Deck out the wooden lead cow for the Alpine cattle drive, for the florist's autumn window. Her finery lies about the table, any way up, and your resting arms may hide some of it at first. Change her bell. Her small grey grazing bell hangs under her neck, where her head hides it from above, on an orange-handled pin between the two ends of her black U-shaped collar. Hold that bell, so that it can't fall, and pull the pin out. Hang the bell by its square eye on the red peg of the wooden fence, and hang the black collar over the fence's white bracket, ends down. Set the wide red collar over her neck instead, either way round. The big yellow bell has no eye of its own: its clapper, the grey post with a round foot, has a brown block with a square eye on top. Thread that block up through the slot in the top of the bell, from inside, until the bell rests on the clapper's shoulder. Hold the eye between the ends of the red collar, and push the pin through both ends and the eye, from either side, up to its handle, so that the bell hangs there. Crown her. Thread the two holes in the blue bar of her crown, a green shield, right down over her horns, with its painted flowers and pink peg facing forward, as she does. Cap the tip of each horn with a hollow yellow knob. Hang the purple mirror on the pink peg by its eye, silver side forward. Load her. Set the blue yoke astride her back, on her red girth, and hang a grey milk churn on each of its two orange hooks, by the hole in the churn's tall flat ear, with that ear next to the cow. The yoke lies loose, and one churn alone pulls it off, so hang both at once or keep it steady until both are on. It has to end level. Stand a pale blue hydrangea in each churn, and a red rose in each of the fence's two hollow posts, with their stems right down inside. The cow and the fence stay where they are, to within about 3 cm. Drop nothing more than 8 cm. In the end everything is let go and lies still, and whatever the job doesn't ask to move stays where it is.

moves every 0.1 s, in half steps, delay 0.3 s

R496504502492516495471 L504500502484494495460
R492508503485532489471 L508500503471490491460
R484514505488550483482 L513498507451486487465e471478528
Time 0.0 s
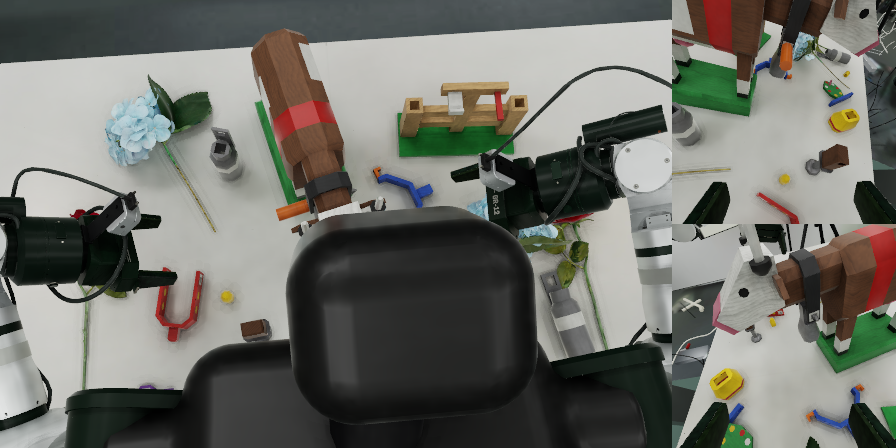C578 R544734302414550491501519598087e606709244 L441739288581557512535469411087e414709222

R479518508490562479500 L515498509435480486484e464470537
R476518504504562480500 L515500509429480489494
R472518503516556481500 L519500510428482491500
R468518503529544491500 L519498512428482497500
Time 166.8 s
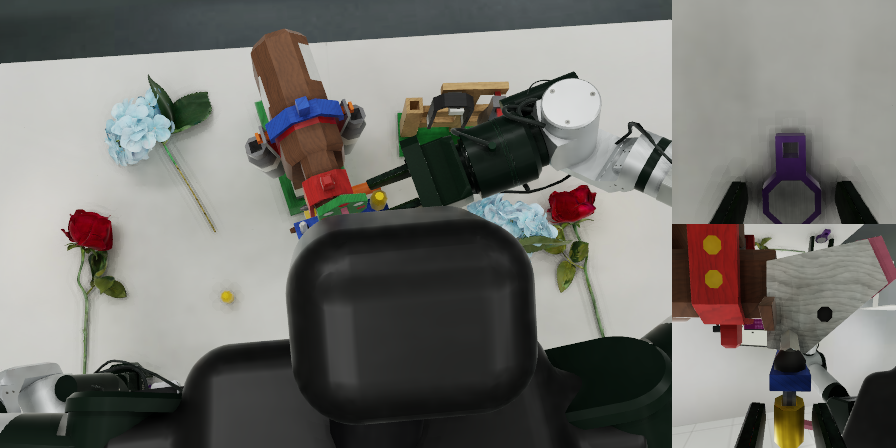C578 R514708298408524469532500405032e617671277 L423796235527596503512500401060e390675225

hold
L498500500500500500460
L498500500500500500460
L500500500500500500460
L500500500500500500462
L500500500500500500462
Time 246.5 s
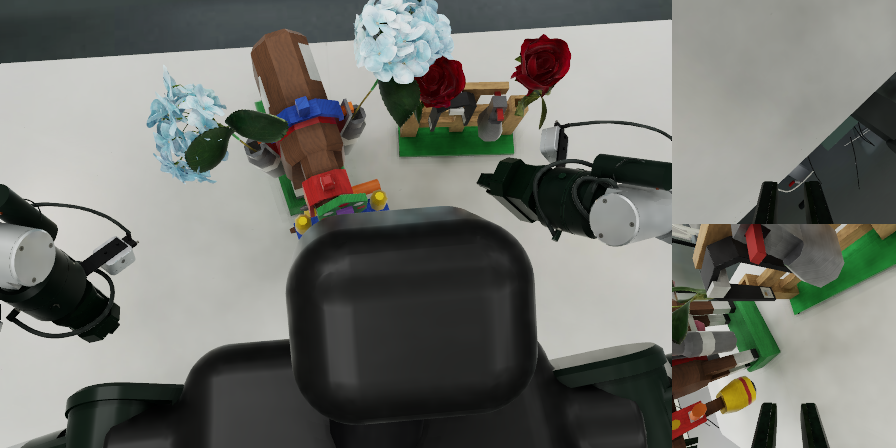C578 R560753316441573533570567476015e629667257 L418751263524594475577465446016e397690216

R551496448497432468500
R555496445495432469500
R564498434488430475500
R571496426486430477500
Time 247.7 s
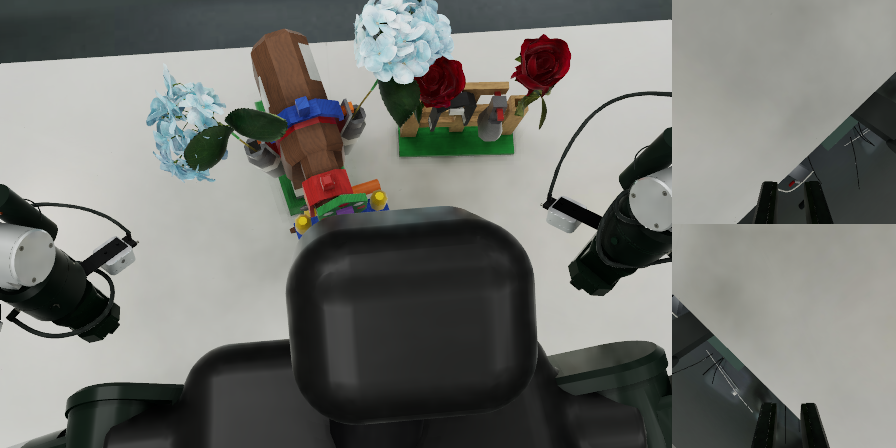C578 R594752279481594472567534566015e630650258 L418751263524594475577465446016e397690216

hold
hold
hold
hold
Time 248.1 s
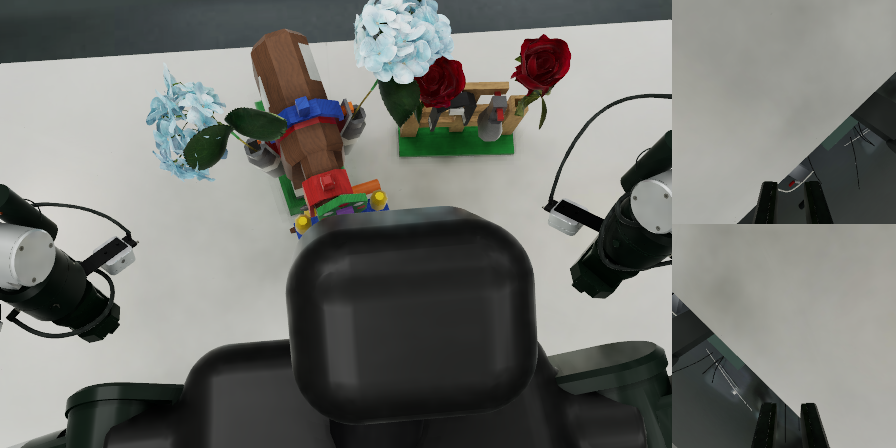C578 R594752279481594471567534566015e630649257 L418751263524594475577465446016e397690216

hold
hold
hold
hold
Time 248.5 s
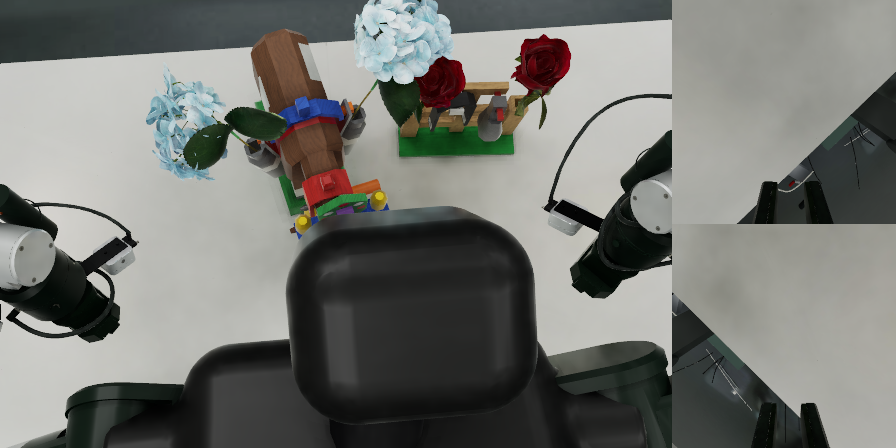C578 R594752279481594471567534566015e630649257 L418751263524594475577465446016e397690216

hold
hold
hold
hold
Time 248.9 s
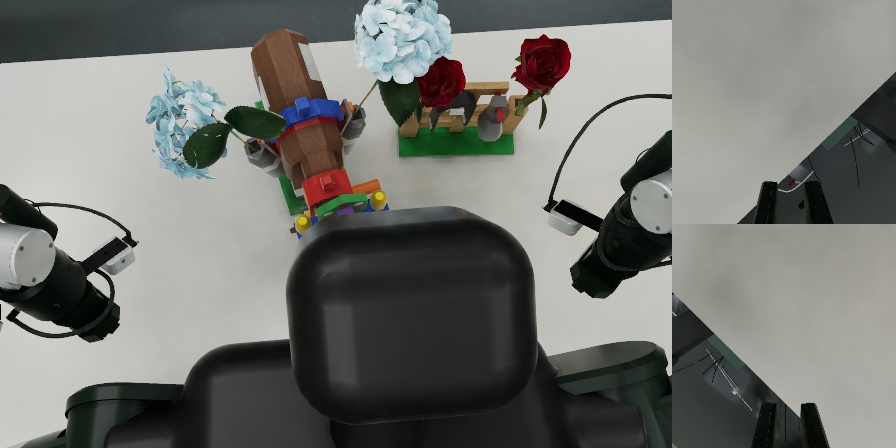C578 R594752279481594471567534566015e630650257 L418751263524594475577465446016e397690216

hold
hold
hold
hold
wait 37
done
